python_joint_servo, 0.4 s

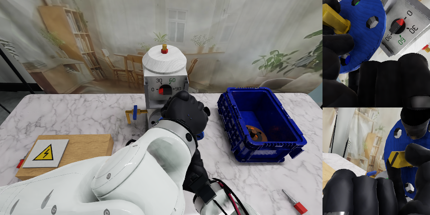R joints -107 -63 62 -118 86 -1 -16, 406 -56 251, 74 13 66, -44 -65 62, 16, tips -10 -144 194, -1 -160 186, -30 -138 95, -13 -136 83, 2 -128 80. L joints 46 -67 -19 -122 95 20 -60, 416 -70 289, 32 -3 -95, 89 -32 31, 5, tips -22 161 178, -15 160 173, -29 139 86, -18 136 76, 1 130 70. Camera 166 -11 624, 68 0 -73, 0 -100 0
right.servo_j([-1.869, -1.093, 1.081, -2.065, 1.498, -0.011, -0.283])
right.gripper.move(0.016)
right.move_thumb(-0.010, -0.144, 0.194)
right.move_index(-0.001, -0.160, 0.186)
right.move_middle(-0.030, -0.138, 0.095)
right.move_ring(-0.013, -0.136, 0.083)
right.move_little(0.002, -0.128, 0.080)
left.servo_j([0.805, -1.171, -0.328, -2.137, 1.655, 0.343, -1.044])
left.gripper.move(0.005)
left.move_thumb(-0.022, 0.161, 0.178)
left.move_index(-0.015, 0.160, 0.173)
left.move_middle(-0.029, 0.139, 0.086)
left.move_ring(-0.018, 0.136, 0.076)
left.move_little(0.001, 0.130, 0.070)

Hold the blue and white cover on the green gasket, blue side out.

right.servo_j([-1.840, -1.109, 1.042, -2.222, 1.322, 0.033, -0.729])
right.gripper.move(0.000)
right.move_index(-0.001, -0.161, 0.186)
left.servo_j([0.746, -1.268, -0.230, -2.085, 1.797, 0.292, -1.209])
left.gripper.move(0.000)
left.move_thumb(-0.022, 0.162, 0.178)
left.move_index(-0.015, 0.160, 0.172)
